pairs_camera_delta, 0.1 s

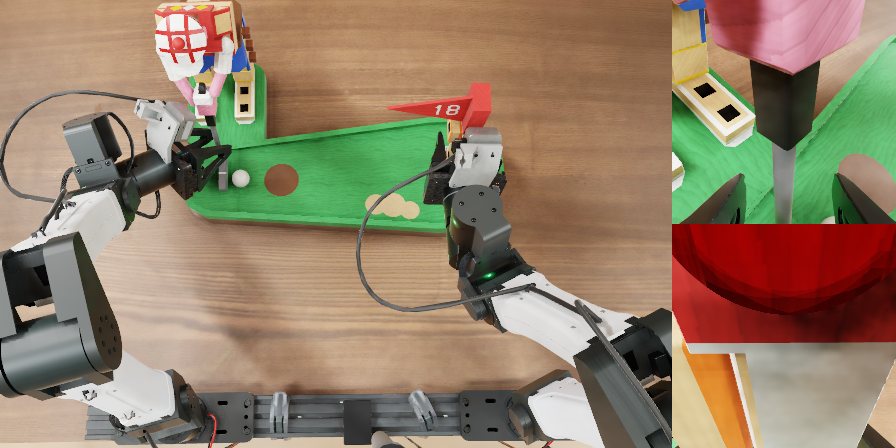R 175 -119 822, 2 -87 50, 100 2 0, 49. L -183 -123 876, 73 -43 53, 67 61 -43, 43. Camera 907, -1 -28 -96

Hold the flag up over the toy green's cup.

R: position x=+1 y=+3 z=+3 rotation rx=-0.6 ry=+0.4 rz=-0.1 grip=-41 | L: position x=-2 y=-1 z=-3 rotation rx=+0.9 ry=+0.1 rz=+0.4 grip=-24
